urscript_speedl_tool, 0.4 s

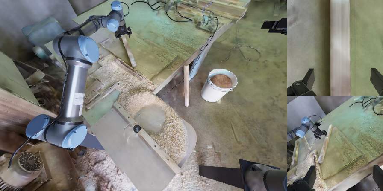R 431 293 439, -57 36 74, 79 48 38, 87. L -253 645 1015, -8 97 24, 95 0 31, 87. Camera 716, -10 86 50, 99 11 0

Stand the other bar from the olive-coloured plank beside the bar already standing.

speedl(in_tool([0.032, -0.036, -0.034, 0.00, 0.02, 0.04]), a=5) # right
rq_move(0) # right
speedl(in_tool([0.000, 0.000, 0.000, 0.00, 0.00, 0.00]), a=5) # left
rq_move(0) # left
